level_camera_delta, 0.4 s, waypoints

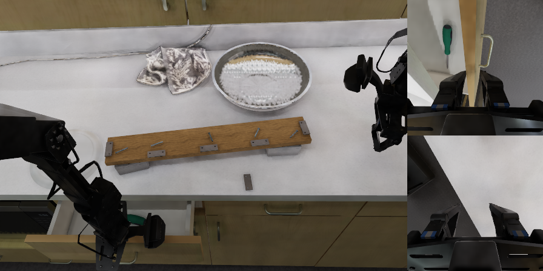R 369 580 430, 0 100 -1, 37 1 93, 62. L -274 750 263, -27 95 17, -2 17 -98, 30. Camera 715, -4 79 61, 100 6 0

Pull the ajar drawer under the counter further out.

R500500500500500500501 L493511426493504503498
